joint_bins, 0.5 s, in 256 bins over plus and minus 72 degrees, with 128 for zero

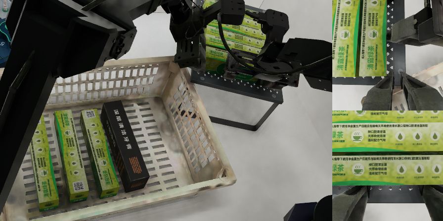R joints 21 -3 43 -37 32 66, 351 -221 151, 47 -14 -87, -26 -96 1, 69. L joints -36 34 -13 -37 60 84, 371 -117 165, -14 -56 -82, -97 25 0, 8. Camera -118 201 713, 54 -31 -78, -18 -95 26

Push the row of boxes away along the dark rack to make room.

127 129 126 129 128 126 255 128 130 129 127 125 130 24
